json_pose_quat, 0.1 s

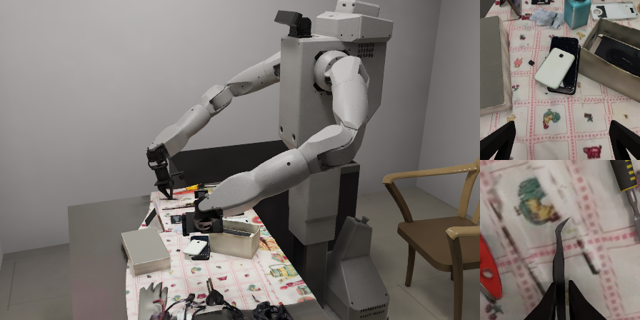R 589 -261 17, -24 12 -96, 45 89 0, 11. L 614 367 177, -15 -73 -67, -98 21 0, 81. Camera 974 1695 913, -33 -88 -34, -94 35 0
{"right": {"position": [0.589, -0.261, 0.017], "rotation": [0.129, -0.230, -0.964, -0.030], "gripper": 0.011}, "left": {"position": [0.614, 0.367, 0.177], "rotation": [0.316, 0.575, -0.709, 0.258], "gripper": 0.081}}

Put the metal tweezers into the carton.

{"right": {"rotation": [0.129, -0.230, -0.964, -0.029], "gripper": 0.000}, "left": {"position": [0.612, 0.367, 0.174], "rotation": [0.315, 0.575, -0.710, 0.257]}}
